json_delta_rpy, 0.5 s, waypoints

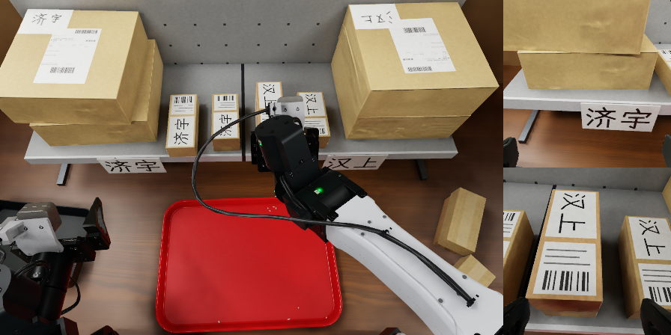R 402 -61 252, 85 2 -52, 5 -100 4, 73. L 241 312 253, 97 11 -20, 11 -99 0, 93. Camera 51 0 784, 46 -1 -89, 1 -100 1

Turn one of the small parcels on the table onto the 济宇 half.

{"right": {"position": {"x": -114.7, "y": -158.4, "z": 23.0}, "rotation": {"roll": -9.0, "pitch": 17.1, "yaw": -5.5}, "grip": 1.00}, "left": {"position": {"x": 0.1, "y": -0.2, "z": 0.1}, "grip": 1.00}}
